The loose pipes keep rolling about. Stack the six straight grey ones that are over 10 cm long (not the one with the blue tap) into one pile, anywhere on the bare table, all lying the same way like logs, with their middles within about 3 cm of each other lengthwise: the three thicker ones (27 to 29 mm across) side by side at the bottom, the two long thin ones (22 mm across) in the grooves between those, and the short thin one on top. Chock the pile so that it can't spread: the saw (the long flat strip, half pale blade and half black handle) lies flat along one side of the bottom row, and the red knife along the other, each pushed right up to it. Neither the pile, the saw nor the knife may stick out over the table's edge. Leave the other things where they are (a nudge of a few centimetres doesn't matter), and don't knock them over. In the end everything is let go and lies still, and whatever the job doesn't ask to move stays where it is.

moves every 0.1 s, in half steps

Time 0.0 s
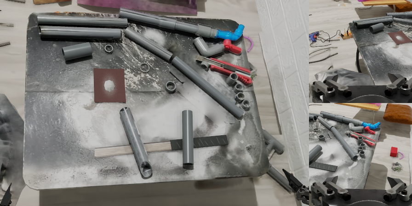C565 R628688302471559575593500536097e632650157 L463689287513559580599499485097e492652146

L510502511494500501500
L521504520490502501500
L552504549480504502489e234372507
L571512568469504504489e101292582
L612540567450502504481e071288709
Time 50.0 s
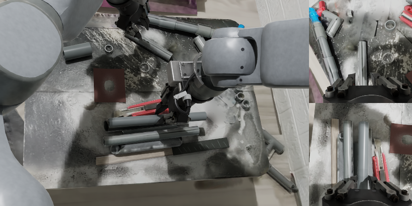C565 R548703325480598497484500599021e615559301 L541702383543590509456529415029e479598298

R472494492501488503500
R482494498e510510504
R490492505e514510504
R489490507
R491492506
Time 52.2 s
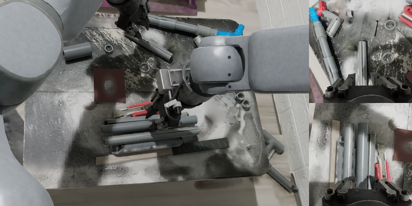C565 R545709324480598497481499598026e616567305 L541702383543590509456529415029e479598298

hold
hold
hold
hold
R500486500 L503508502
R500470500 L508518503500502500500
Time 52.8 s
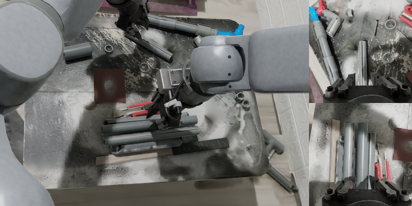C565 R545708324480598497481499598026e618566304 L541703383543590509456529415029e480600298

R511440505 L517538503500504500500
R524420508498500503500 L523552505502506501500
R565436531499500506500e581468468 L520552505
R603464547499502509500e602492472 L515544507e531552500
R624480554496506510505 L507528507e518542497
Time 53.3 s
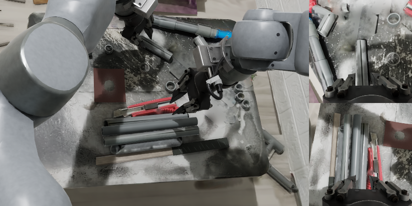C565 R559694331476597495479500598027e632559298 L546715384543590508453529417029e488609299

R622480557497506508505 L512516503
R615482557499506506506 L507504504498500499494
R607482552499504506500e583522469 L502502501498500499494
R576488537499502506500e566524477 L499500502500500500488
R542490526500504507500 L500500500500500500488
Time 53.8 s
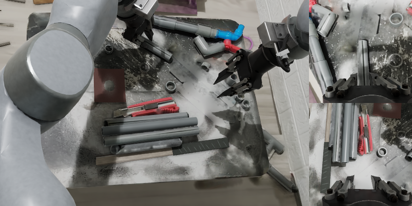C565 R582690342470595494481500598033e649561291 L547716384543590507453529417021e490612298

R519494512 L502500501500500500488
R510498504 L502500501500500500489
L500500500500500500494
L501500498500500500494
L500500500500500500494
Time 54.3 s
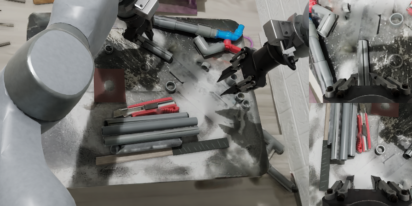C565 R584690343469595495481499598033e651562290 L547716384543590507453529417020e489612298

L500500500500500500504
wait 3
L500486500
L500474500
L498442499
L500418496
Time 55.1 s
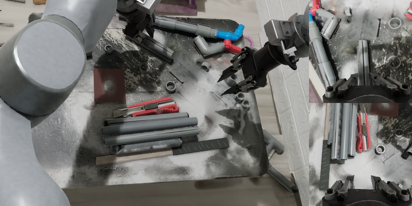C565 R584690343469595495481499598033e651562290 L546709384543590507454529416020e484607298

L504426455496486502500
L507452413490472505500e390448472
L513482369483470504500e389476462
L527490361484470499500
L520494362483468501500
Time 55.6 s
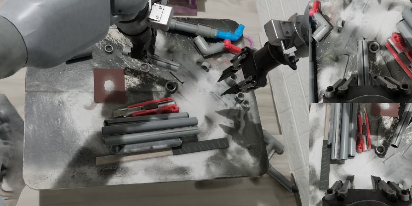C565 R584690343469595495481499598033e651562290 L545701361536593509480518404020e462597291

L514494363483468501500
L512494366486468500500e434516459
L511496368484466499500e438524459
L514498375485470498500
L509498390488474497500
